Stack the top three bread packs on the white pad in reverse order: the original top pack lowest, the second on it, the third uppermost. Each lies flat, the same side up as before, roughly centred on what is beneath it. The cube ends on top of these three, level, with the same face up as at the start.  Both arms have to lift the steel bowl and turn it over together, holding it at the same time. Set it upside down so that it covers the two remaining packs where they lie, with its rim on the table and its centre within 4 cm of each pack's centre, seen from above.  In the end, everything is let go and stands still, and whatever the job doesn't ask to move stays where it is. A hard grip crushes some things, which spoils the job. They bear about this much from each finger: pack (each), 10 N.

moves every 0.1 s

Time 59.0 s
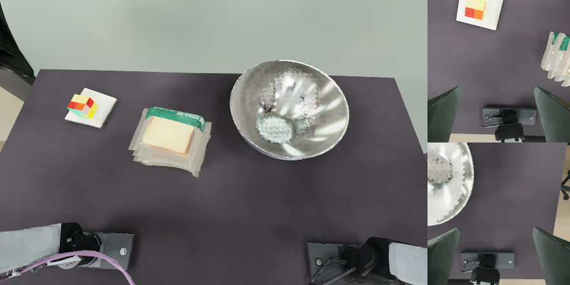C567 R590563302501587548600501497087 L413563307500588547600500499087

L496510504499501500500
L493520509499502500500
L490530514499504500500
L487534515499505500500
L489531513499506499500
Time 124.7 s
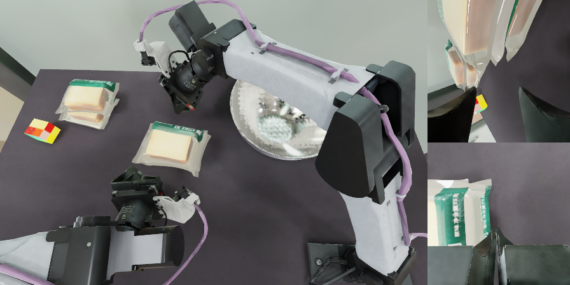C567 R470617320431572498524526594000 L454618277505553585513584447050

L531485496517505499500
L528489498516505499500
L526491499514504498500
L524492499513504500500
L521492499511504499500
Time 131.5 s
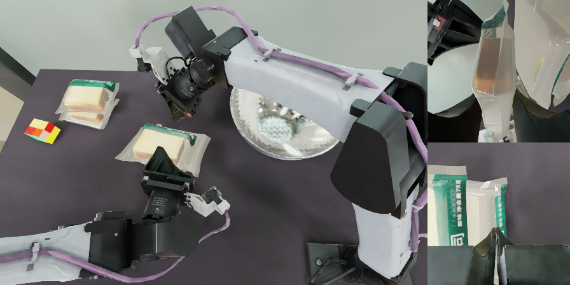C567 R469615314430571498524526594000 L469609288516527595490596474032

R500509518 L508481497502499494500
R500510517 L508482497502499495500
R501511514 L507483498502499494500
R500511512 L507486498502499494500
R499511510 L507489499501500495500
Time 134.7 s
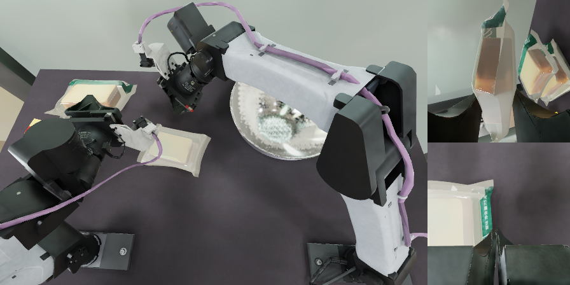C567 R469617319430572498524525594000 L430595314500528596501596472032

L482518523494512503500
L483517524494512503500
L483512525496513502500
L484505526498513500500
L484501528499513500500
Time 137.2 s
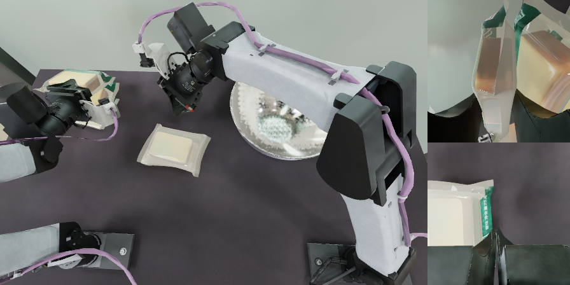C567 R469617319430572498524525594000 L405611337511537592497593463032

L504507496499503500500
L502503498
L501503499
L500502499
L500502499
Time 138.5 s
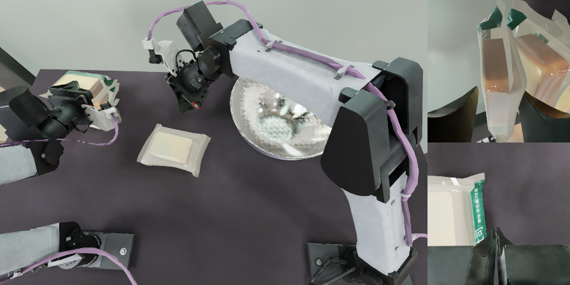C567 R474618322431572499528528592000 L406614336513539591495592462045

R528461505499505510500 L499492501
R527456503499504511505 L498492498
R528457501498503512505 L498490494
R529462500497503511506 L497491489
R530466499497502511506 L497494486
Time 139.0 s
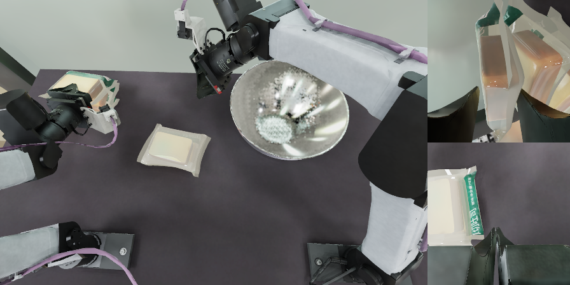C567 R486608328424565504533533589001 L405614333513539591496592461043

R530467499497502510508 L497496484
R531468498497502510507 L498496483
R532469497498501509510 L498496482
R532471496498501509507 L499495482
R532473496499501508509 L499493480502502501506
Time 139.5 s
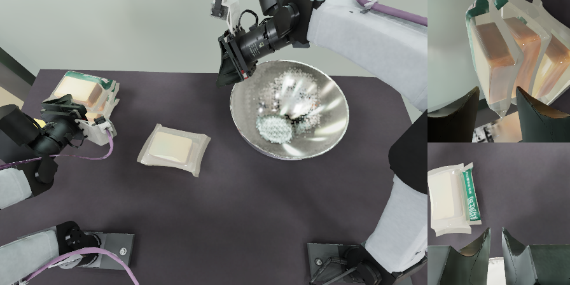C567 R500601332420559506536540584014 L404615325512539591497592461044

R532474496499501508505 L499489478502502501506
R532475496500501507509 L499479482503502501506
R533476496501501507506 L500471486503502501500
R533477495501501506509 L501467492501501499500
R534478495501502506505 L501462499500500497500
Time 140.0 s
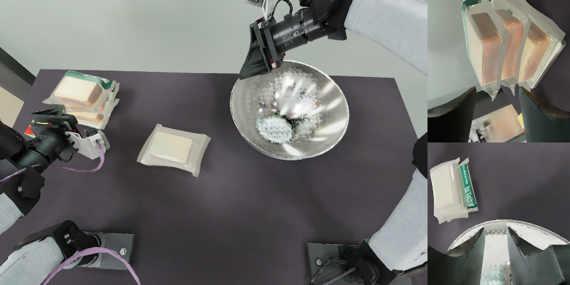C567 R514597335417556509540545580027 L404612316513544589501589455050

R534478496502502506508 L501460507498499493500
R534479495502502505506 L502465508496497489500
R533480494502502505509 L507474507494496485500
R533480494503502505506 L512479507492495483500
R532479494503503504508 L517483507490495482500
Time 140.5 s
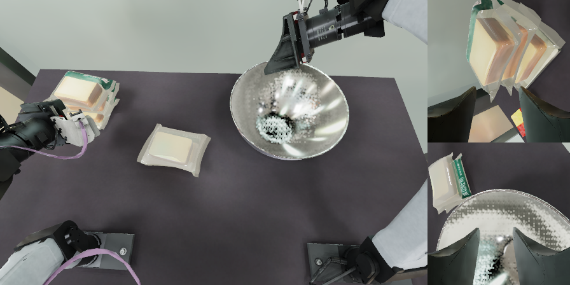C567 R529595337417554514545550574040 L407607316519554582517580443050

R532479494503503504505 L519485507490495482500
R531480493503503504508 L520486507489494482506
R531480493504503504505 L522488507488493482506
R530479493505503503508 L525488508488493482507
R529479492504503503506 L526489508488493482500
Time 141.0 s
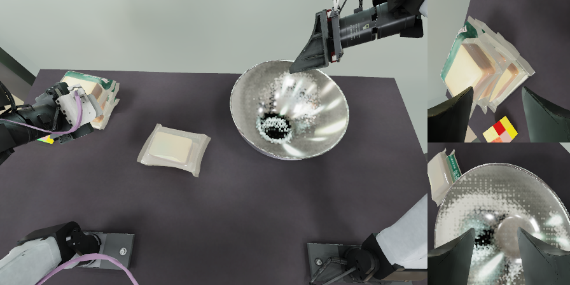C567 R544594336418554518551554567052 L417608316531565570537559429058

R528479491504504503509 L528490508487493482506
R528479492504504503506 L530490507486493482500
R528479490504504503509 L532489507486493482505
R528480490504504503506 L534489508486493482500
R527480490504505503509 L536489508486493482506
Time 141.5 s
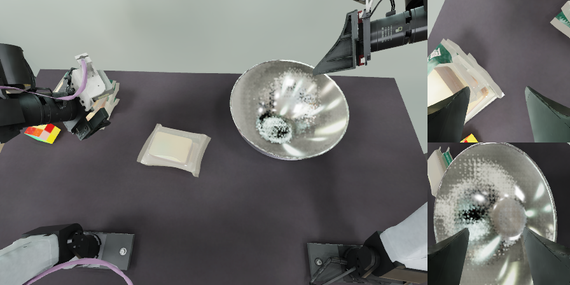C567 R557594334419555523556558559065 L429609317541572556553531421066

R526481489503505503506 L537489507485494481500
R525482486502505504510 L538489506485494481506
R525483485501505504507 L539489506485494481500
R523485485501506505510 L540488505484495481505
R521486485500506505507 L540488505483495481500
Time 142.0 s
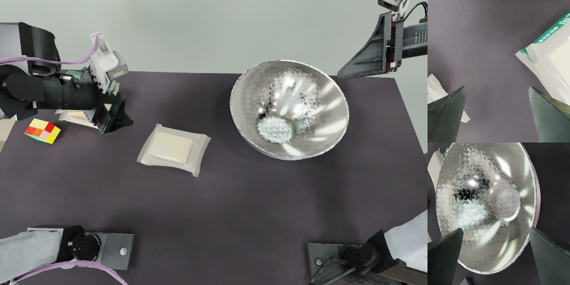C567 R570594330420554527560564548080 L442611317554573542562499422074

R517488484499506506508 L540488506484495480505
R514491483498506507505 L541488505484495480500
R511494483497506508500 L541487504483495480506
R508495482496506509500 L541486505483495481500
R506496484496506509500 L540486506483496481505
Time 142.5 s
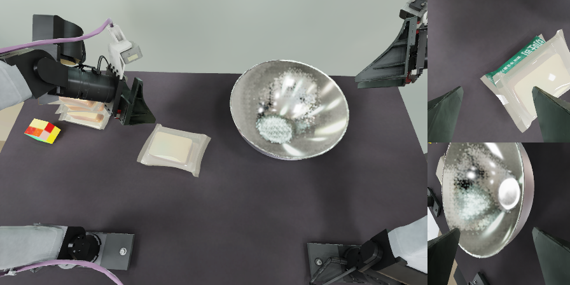C567 R578594325420551530560572536086 L456612318567569528564466431082

R504497484495506509500 L540486506483496481500
R502498485495506510500 L540486506483496481500
R501499486494506511500 L541485506483496480500
R500500487493506511500 L541485506482497480500
R500502488492506511500 L540485505481497481500
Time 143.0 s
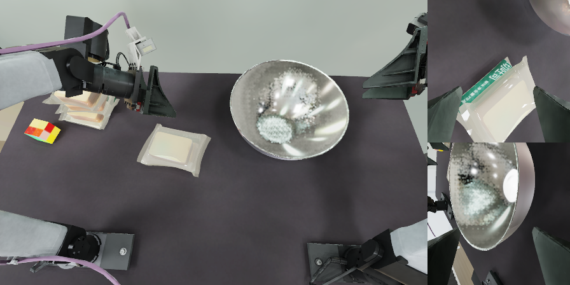C567 R581596321418547532555579525086 L469612319580558517557437447084

R499506488491507512500 L540486504481498481500
R499509488490507513500 L539486504481498481500
R499511488489507513500 L539487503479499482500
R499512489489506512500 L539488502478500482500
R499514489489506512500 L538489502477501483500
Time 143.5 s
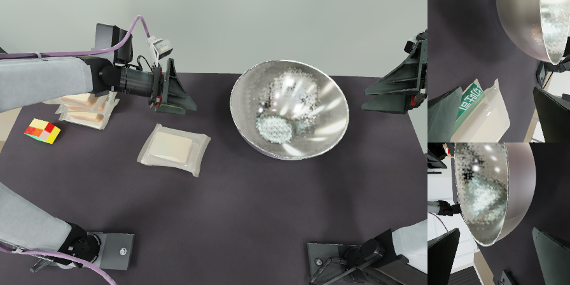C567 R582600317416543532548587511086 L483613320590543507542416466084

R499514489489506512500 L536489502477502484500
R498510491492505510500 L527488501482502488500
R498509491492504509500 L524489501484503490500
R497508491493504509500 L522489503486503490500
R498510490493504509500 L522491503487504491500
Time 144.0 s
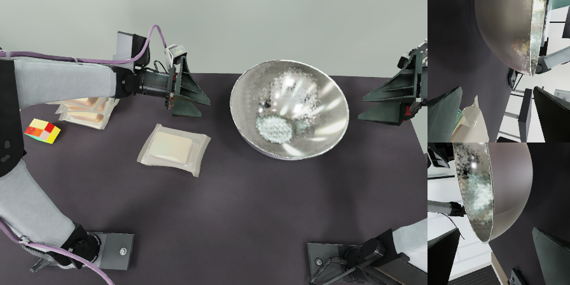C567 R583605315414540532542591500086 L491614321595530499530406485084

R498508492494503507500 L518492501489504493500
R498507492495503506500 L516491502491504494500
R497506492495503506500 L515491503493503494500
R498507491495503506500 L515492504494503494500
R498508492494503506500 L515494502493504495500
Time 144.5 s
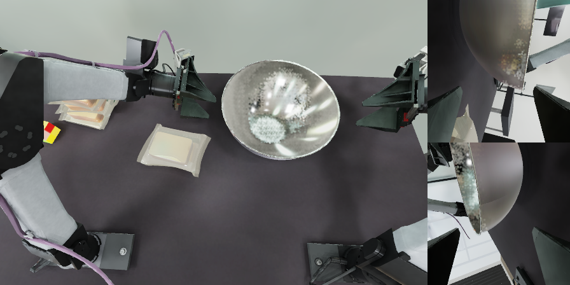C567 R584608313413538531539592494086 L495614321597523494523403496084

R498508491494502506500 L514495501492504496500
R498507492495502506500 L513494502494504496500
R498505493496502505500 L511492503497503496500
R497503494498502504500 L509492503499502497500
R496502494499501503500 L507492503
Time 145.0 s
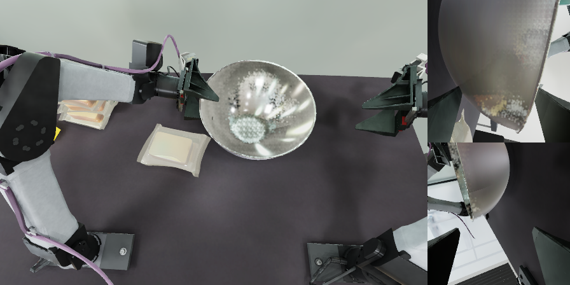C567 R584610312412537531536593490086 L497615321598520491520402503084

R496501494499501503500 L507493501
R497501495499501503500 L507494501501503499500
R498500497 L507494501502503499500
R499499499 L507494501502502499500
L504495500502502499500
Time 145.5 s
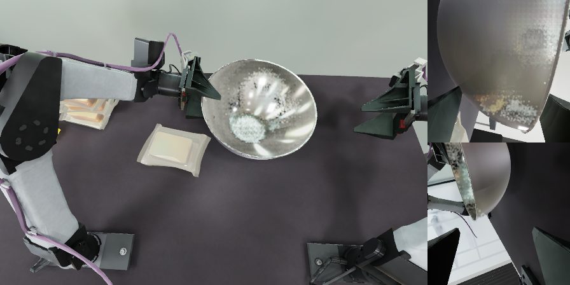C567 R583611311412536531534593488086 L499614322598519490519402503084

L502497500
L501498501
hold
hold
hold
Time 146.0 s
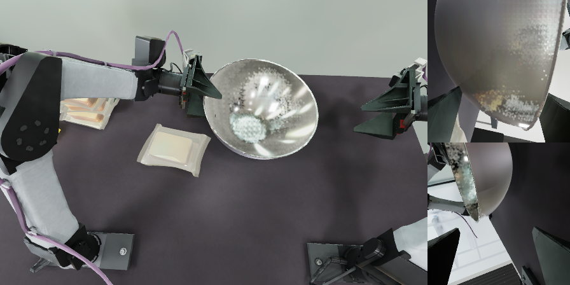C567 R583610311412535531533594489086 L499613322598519489519402502084

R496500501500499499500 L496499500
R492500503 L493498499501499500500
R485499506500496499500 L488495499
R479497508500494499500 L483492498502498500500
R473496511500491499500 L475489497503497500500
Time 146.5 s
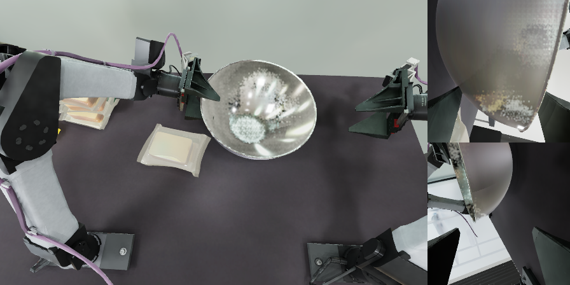C567 R579611311410535527533594489086 L497614321597520488520402505085

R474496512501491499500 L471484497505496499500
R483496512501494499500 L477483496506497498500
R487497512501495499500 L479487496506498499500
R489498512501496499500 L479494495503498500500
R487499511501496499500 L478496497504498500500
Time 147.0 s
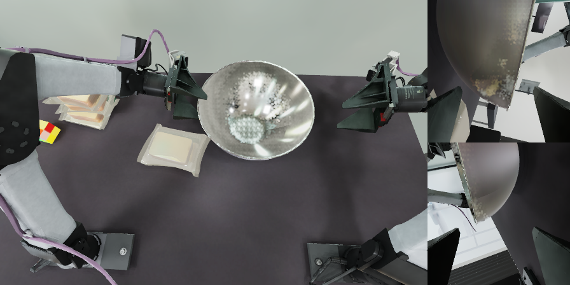C567 R573610313409535520534594492086 L490612320598520490520402505085

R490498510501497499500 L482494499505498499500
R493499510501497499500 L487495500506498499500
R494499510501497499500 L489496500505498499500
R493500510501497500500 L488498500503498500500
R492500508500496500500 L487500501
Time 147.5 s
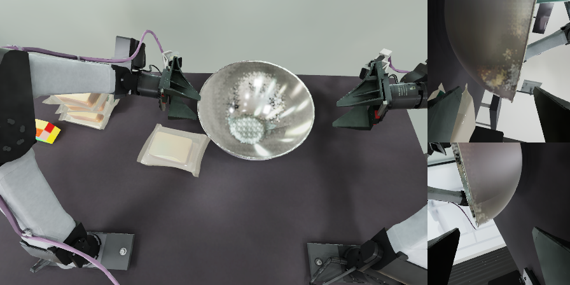C567 R570611314408535517534594492086 L486613320598519491520402503085

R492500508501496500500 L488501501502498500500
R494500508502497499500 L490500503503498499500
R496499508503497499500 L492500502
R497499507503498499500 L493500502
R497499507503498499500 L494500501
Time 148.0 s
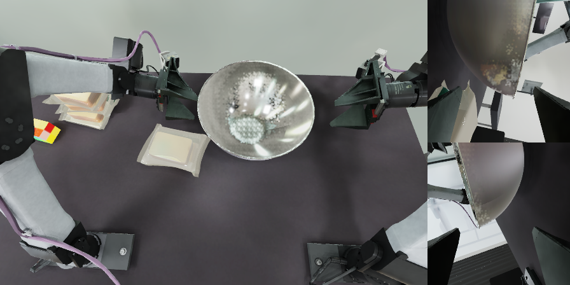C567 R569611315407534515533594492086 L485613321598519492519402502085

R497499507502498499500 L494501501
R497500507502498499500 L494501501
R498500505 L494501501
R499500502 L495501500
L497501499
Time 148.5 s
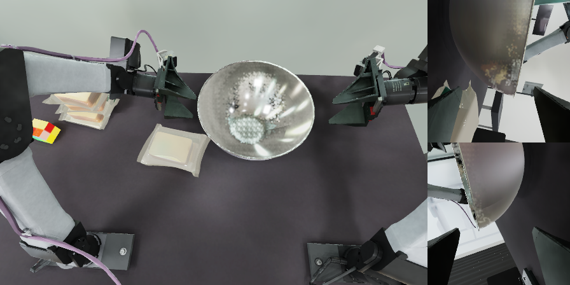C567 R568610316407535515534594494086 L484613321598519493519402502085

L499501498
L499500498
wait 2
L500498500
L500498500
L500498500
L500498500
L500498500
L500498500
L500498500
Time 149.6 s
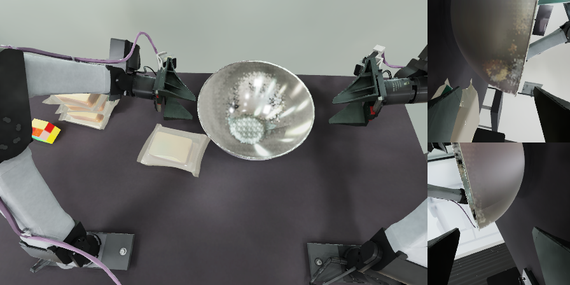C567 R568610316407535515534594494086 L483613321598519493519402502085

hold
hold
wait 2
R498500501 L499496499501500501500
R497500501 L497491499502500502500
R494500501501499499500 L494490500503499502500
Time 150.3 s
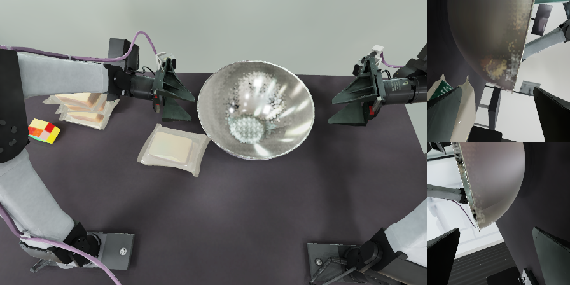C567 R568611316407535514534594495086 L483612319598519493520402504085

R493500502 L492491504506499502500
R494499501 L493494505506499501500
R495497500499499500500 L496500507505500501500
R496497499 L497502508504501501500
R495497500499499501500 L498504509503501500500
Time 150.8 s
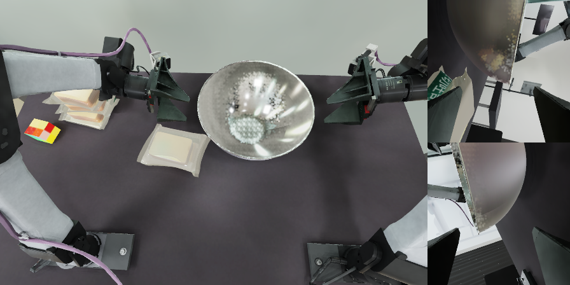C567 R565611317407535512535594496086 L480610318598521493521402503085

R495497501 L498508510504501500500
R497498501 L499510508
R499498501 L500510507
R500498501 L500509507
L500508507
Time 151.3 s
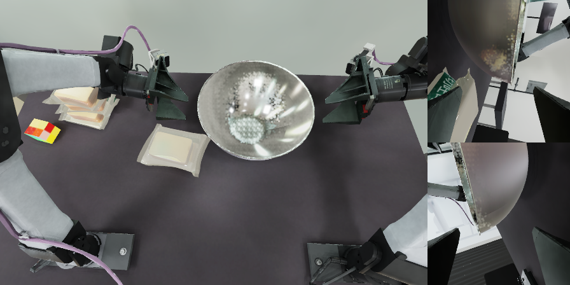C567 R564611317407535511535594496086 L479611319598521493521402499085

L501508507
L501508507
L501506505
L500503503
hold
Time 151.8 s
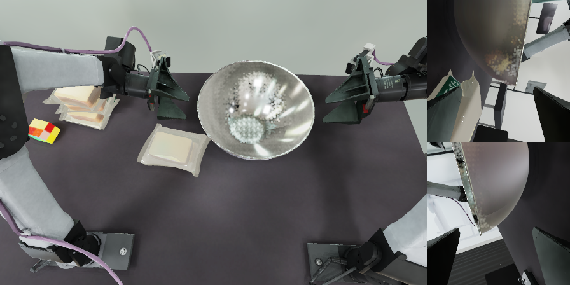C567 R564610317407535511534594496086 L480613320598521493521402500085

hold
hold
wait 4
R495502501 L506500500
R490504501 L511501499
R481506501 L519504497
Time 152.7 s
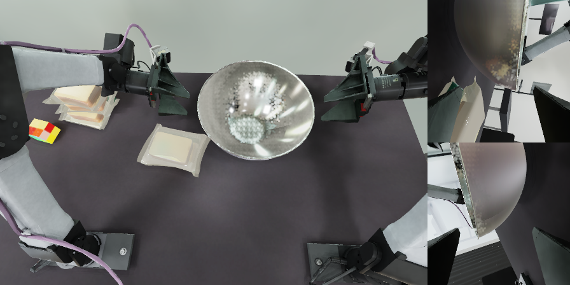C567 R564612319407535513535594498086 L480612323598520495519402493085

R472507497497499501500 L524507490493500501500
R467505495495499501500 L528509486490500502500
R466501495496500501500 L528509487488499503500
R470498495496501501500 L525509489489498503500
R473497494494502502500 L522510490489498503500
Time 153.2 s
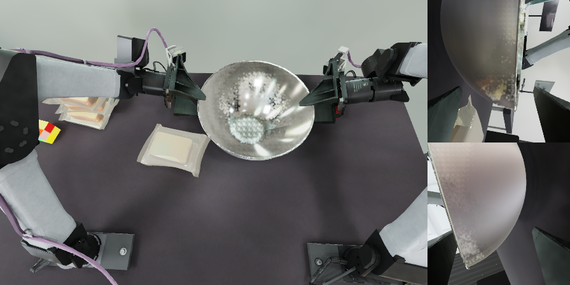C567 R552618321407536512536593501086 L491613322598518493517402491085

R479496493493502502494 L517512491489497504494
R484495492493501502494 L513513492490497504494
R489493492495501501489 L509511492492497504489
R491493493498500501489 L508510492493498503492
R492493492499500500489 L507510491495498503489
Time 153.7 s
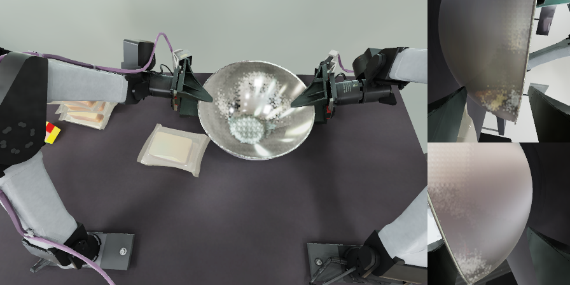C567 R548618320407535511535594494071 L494614322598519494519402497071

R491493492500500500489 L508508490496499502493
R492492491500499501489 L509507489496500502491
R492492491499498501489 L509506489496501502494
R490491491499498503489 L509504488497502502491
R489489491500497504489 L510503487497503501494
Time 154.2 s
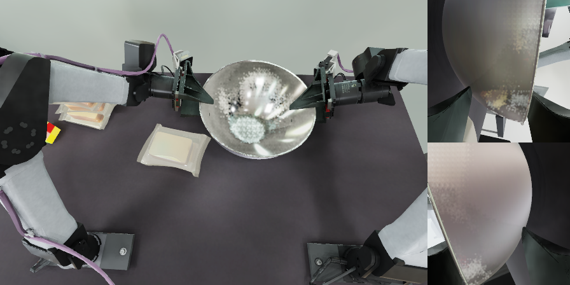C567 R547619320408537511537593496060 L495614322598519495519402498061

R487484491499497505489 L509498487498504501494
R484479491500497506494 L508494487498504501494
R481471492500497506494 L505485486500505500504
R478463492500496508494 L503476486502506499500
R475455492500496509504 L500466486504506498500
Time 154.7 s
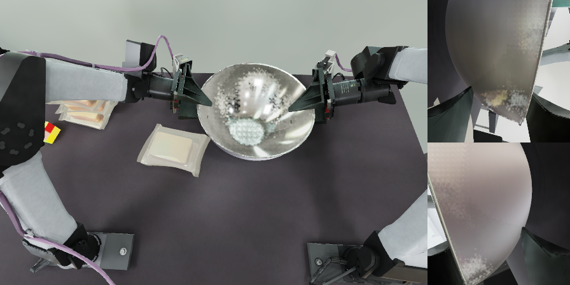C567 R546618318409540508539592494057 L493615320597523492523403506057

R474448495503496510500 L498457489508507497500
R477449498505497511500 L501458492511507495500
R481455499505498511504 L505464494513506493500
R483463498503498511500 L508472493511506493500
R483467497501498512500 L508475492509506494500
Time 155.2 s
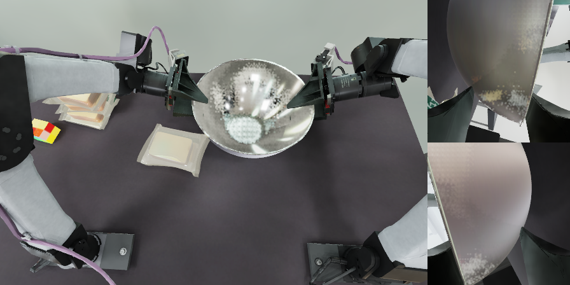C567 R544613318409541507540591497055 L491611319597524491524403505056

R483467497501498512500 L507475491509506494500
R483468496501499512500 L507475492509505494500
R484469496501499512500 L507477492508505495500
R484471495500499512500 L507478491507505495500
R484473495499498512500 L507480491506505495500
